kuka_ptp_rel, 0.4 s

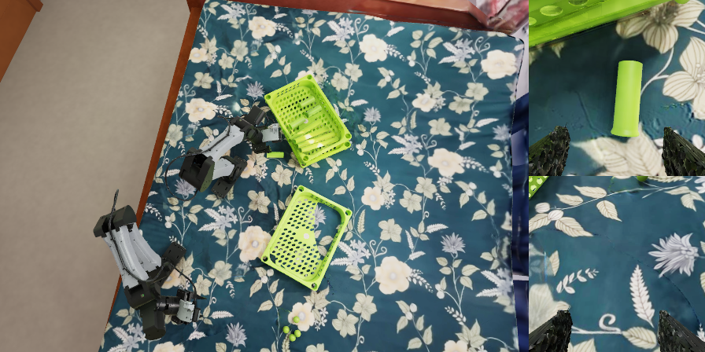R joints -32 45 32 -43 -40 -45, 229 -244 153, 70 32 -64, 42 -91 2, 55. L joints 88 58 33 -46 25 46, 79 430 96, 43 29 -85, 59 -80 3, 60. Camera 334 4 1265, -16 24 -96, 84 55 0

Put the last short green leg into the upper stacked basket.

R: GRIP(55.4)
L: PTP_REL {A1 0.40, A2 -1.83, A3 -5.34, A4 3.46, A5 1.94, A6 1.28}
L: GRIP(61.3)
